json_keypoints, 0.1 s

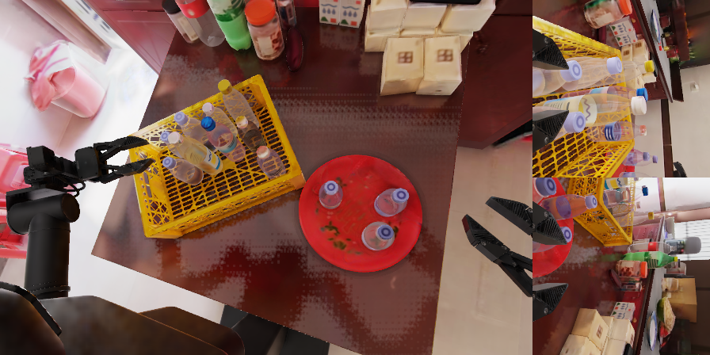R 314 -417 222, 62 73 -29, 76 -65 0, 46. L 309 318 178, 53 -80 -29, -85 -51 -14, 47. Camera 195 -181 731, 19 27 -94, 25 -94 -22
{"right": {"points": [240.0, -504.7, 257.4, 289.2, -396.0, 222.2, 339.1, -438.5, 222.0]}, "left": {"points": [246.2, 414.6, 212.9, 280.6, 301.4, 173.7, 337.9, 335.6, 183.2]}}

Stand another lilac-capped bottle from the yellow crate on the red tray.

{"right": {"points": [269.6, -522.0, 283.2, 315.8, -415.3, 238.8, 366.5, -457.7, 238.8]}, "left": {"points": [224.3, 399.7, 200.3, 254.3, 280.6, 179.9, 311.8, 313.1, 182.2]}}
